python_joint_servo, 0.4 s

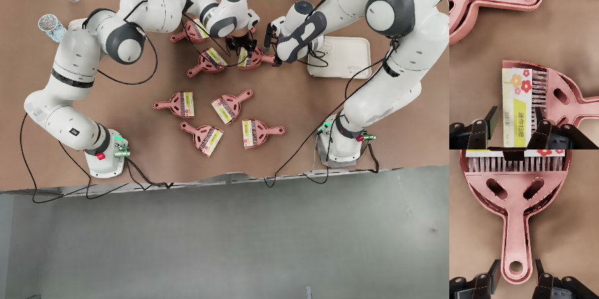R joints 22 14 11 -151 7 169 -49, 364 -278 18, 2 10 -99, 97 -26 0, 48. L joints -40 56 -23 -77 17 135 -48, 405 -123 31, -4 -15 -99, -26 -95 16, 51. Camera -315 8 1161, 22 -1 -98, -7 -100 -1
right.servo_j([0.382, 0.246, 0.191, -2.636, 0.127, 2.952, -0.859])
right.gripper.move(0.048)
left.servo_j([-0.694, 0.970, -0.406, -1.338, 0.291, 2.350, -0.840])
left.gripper.move(0.051)

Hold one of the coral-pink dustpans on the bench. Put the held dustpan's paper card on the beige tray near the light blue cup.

right.servo_j([0.384, 0.243, 0.191, -2.637, 0.125, 2.952, -0.855])
left.servo_j([-0.697, 0.984, -0.401, -1.333, 0.292, 2.359, -0.836])
